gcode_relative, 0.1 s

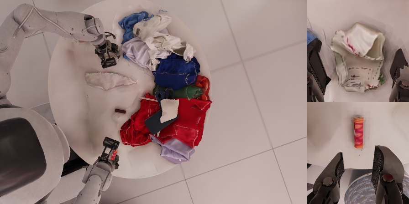R 200 -133 104, 16 18 -97, 75 -66 0, 36. L 362 349 17, 12 -37 -92, -98 11 -17, 80. Camera 440 -58 1575, 3 7 -100, 93 -36 0

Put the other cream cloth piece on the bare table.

T1 G91 G1 X0.0 Y0.0 Z0.0 A0.0 B0.0 C0.0 S37.3
T2 G91 G1 X-2.2 Y-1.2 Z12.2 A0.1 B0.2 C-0.2 S79.8
